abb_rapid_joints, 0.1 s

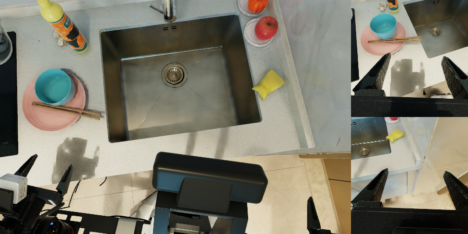R joints -2 0 1 -2 1 1, 141 -332 176, 91 -2 -41, -2 -100 1, 93. L joints 3 10 -2 -5 -6 4, 156 320 173, 88 -7 -46, -9 -100 -1, 82. Camera 205 33 716, 18 2 -98, 12 -99 0
T_ROB_R: MoveAbsJ [-1.9,-0.4,1.0,-1.7,1.1,1.0], vmax, fine, tool0;
T_ROB_R: g_MoveTo 92.6;
T_ROB_L: MoveAbsJ [2.6,9.7,-1.9,-4.8,-6.5,3.8], vmax, fine, tool0;
T_ROB_L: g_MoveTo 82.3;

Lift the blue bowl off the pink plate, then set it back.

T_ROB_L: MoveAbsJ [10.8,33.3,-7.9,-15.9,-18.4,12.2], vmax, fine, tool0;
T_ROB_L: g_MoveTo 64.1;
